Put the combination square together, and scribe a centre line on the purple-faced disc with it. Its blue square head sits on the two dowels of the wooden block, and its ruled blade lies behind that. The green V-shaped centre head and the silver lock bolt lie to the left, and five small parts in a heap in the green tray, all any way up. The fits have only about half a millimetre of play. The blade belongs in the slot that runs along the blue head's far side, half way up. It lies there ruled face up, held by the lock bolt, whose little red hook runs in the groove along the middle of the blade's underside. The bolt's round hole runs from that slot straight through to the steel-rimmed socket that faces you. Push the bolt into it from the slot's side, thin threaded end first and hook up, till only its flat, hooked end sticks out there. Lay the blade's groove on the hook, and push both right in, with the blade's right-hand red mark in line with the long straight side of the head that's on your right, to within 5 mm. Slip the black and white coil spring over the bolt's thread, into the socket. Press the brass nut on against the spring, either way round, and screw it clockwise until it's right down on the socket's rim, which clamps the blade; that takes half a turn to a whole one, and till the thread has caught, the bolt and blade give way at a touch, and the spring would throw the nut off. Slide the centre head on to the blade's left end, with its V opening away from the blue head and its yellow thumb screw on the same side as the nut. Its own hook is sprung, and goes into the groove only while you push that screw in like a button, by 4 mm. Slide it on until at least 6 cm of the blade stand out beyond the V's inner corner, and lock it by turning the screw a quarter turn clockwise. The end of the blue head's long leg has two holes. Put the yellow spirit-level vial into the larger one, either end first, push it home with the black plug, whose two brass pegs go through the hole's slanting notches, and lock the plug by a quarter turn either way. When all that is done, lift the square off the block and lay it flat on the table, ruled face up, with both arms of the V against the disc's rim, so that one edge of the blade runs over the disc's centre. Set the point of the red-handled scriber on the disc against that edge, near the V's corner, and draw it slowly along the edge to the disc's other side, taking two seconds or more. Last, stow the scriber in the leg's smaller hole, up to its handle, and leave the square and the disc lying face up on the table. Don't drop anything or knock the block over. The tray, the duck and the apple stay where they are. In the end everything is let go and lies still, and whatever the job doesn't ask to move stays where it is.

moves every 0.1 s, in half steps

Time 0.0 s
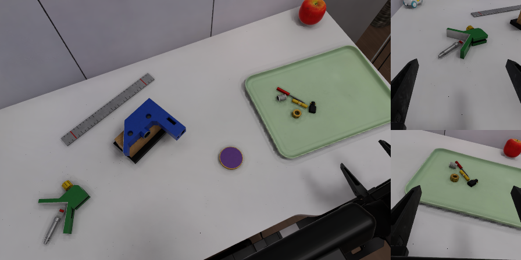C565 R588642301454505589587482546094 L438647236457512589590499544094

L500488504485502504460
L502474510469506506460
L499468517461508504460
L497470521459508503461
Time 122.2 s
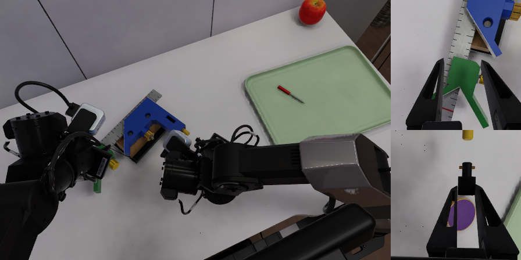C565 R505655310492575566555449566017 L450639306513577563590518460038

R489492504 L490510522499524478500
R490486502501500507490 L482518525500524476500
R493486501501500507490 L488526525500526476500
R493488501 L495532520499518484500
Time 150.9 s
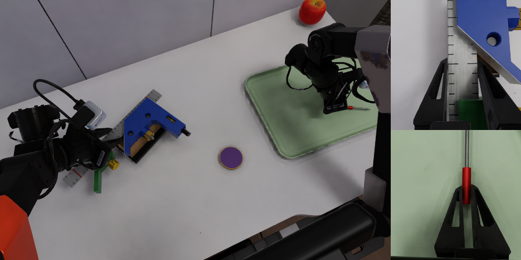C565 R602670343564577493488500401009 L453654316545569557578500438030

R504502502500500500492
R503502499498500499492
R502502501500500500492
hold
hold
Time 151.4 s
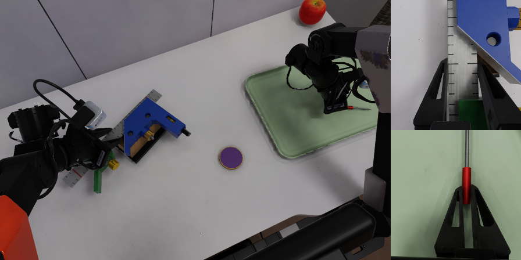C565 R602670344564577493488500401009 L453654316545569557578500438030

hold
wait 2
L502496501
L502490501502500501490
L502484501
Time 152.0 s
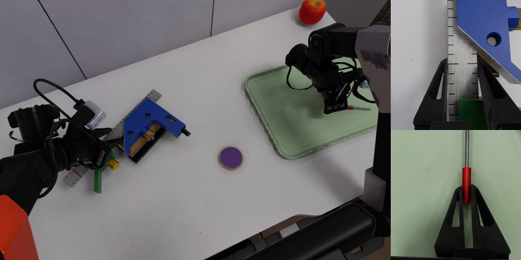C565 R603670344564576493488500401009 L453654316545570556578500438030

L502482501
L502478501
L499474502
L499472502
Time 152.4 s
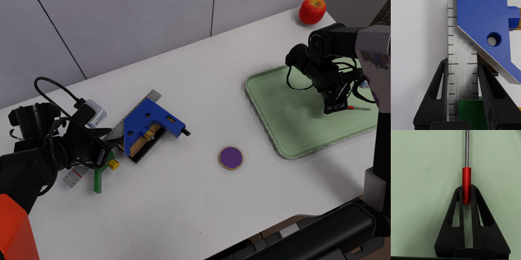C565 R603670344564576493488501401009 L453654316544571555579499438030

L499468502506502501490
L499464502509502500490
L499460502509502500490
L501456503509502500490
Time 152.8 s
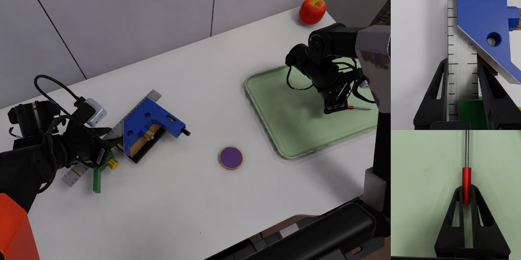C565 R603670344564576493488501401009 L453653316544572554579499438030

L500500500500500500490
L500500500
L500494500
L500488500
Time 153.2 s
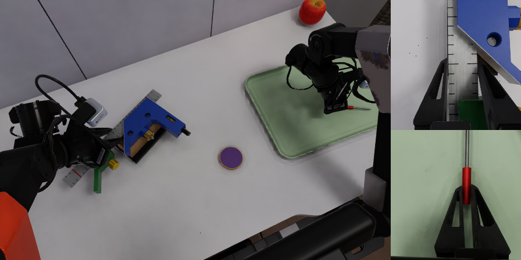C565 R603670344564576493488501401009 L453653316544573553579498438030

L500488500
L498480499
L497474501505500498490
L497468501505500498490
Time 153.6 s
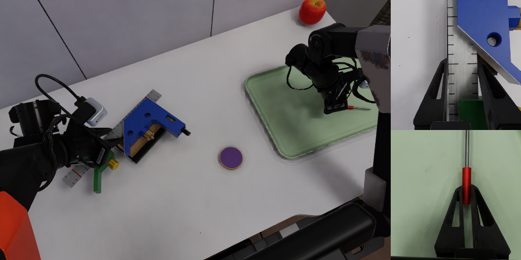C565 R603670344564576493488501401009 L453653316544573553579498438030

L497464501507500499490
L500460500508500497490
L500456500510500498490
L499458502510500498490
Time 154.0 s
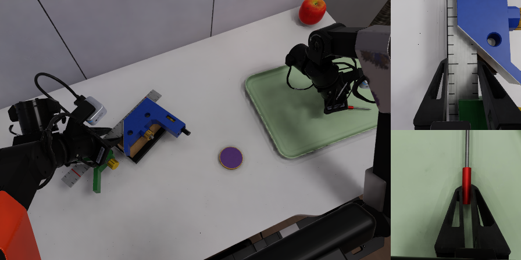C565 R603670344564576493488501401009 L453653316544573552579497439030

L499460502510502498490
L499462502510502498490
L499464502512502499490
L499466502512502499490
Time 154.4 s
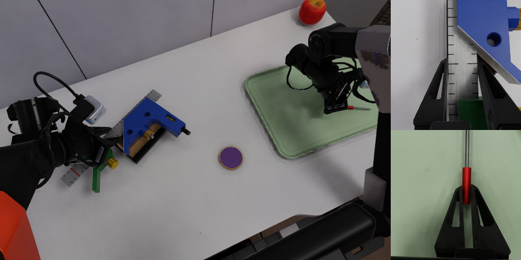C565 R603670344564576493488501401009 L453652316544573552579496439030

L500466500510502498490
L500474500507500499490
L499484502
L498492504
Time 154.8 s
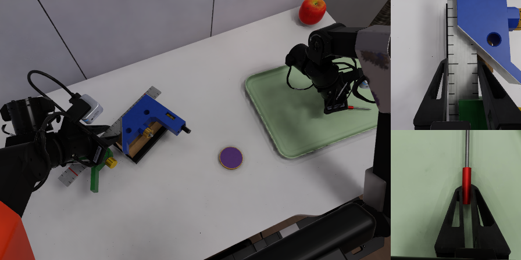C565 R603670344564576493488501401009 L453648316545571554579497438030

L498496504
L498498504
hold
hold
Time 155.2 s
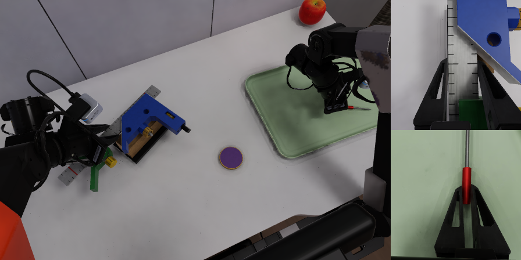C565 R603670344564576493488501401009 L453648316545571555579498438030

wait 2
R498470499497492501492 L502478501500494500490
R498440499495486502492 L504458502501488503490
R499442497490476502492 L513452506503480503490
R496456498488466503492 L523458508504476502490
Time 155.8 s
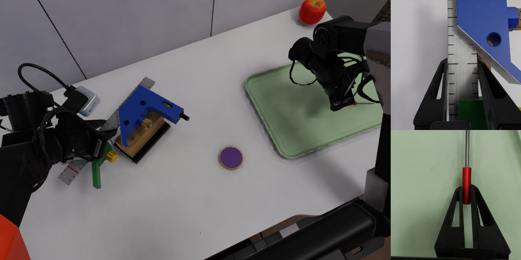C565 R602664344563578495501493400009 L453642317537571559586498448030

R498468495486464502492 L532472512502474501490
R496470494485464500492 L537484515502472501490
R494470493486464498492 L547496522502474501490
R494472493487464500492 L554502522502474501490
